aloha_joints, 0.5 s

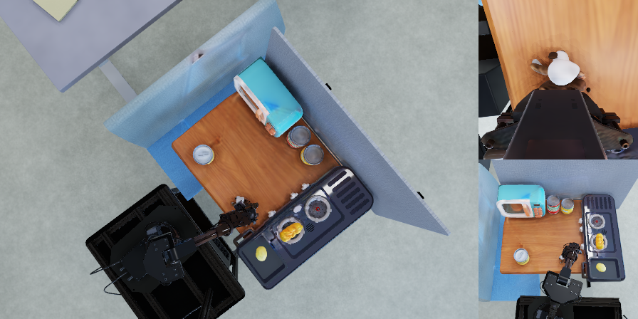R joints -23 12 35 2 42 -107, 258 -107 22, 3 -1 -100, 99 -15 3, 31. Camera 322 -1 1112, 3 3 -100, 75 -66 0
[-0.398, 0.201, 0.603, 0.032, 0.727, -1.861, 0.63]

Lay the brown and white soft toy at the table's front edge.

[-0.403, 0.223, 0.618, 0.024, 0.705, -1.861, 1.00]
